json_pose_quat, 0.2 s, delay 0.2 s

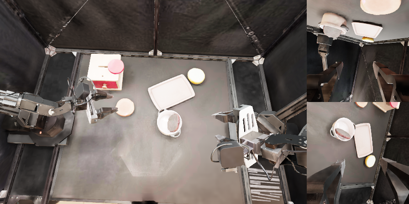R -67 -191 362, 40 47 -78, 78 27 56, 59. L 69 163 170, 32 -88 -34, 90 40 -19, 58. Camera -199 -5 871, 37 0 -93, 4 -100 2
{"right": {"position": [-0.067, -0.191, 0.362], "rotation": [0.044, 0.509, 0.796, 0.326], "gripper": 0.059}, "left": {"position": [0.069, 0.163, 0.170], "rotation": [0.434, 0.400, 0.715, -0.376], "gripper": 0.058}}

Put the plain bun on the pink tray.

{"right": {"position": [-0.036, -0.152, 0.321], "rotation": [0.069, 0.515, 0.824, 0.228]}, "left": {"position": [0.070, 0.167, 0.129], "rotation": [0.397, 0.406, 0.766, -0.301]}}
